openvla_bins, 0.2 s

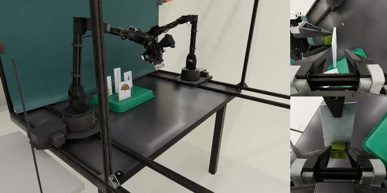R 80 -198 1317, 37 87 -32, -89 43 14, 31. L 73 -202 1233, 28 34 90, 34 84 -42, 33. Camera 493, 0 -93 -36

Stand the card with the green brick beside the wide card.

128 128 128 128 128 128 0 129 129 131 128 128 128 127
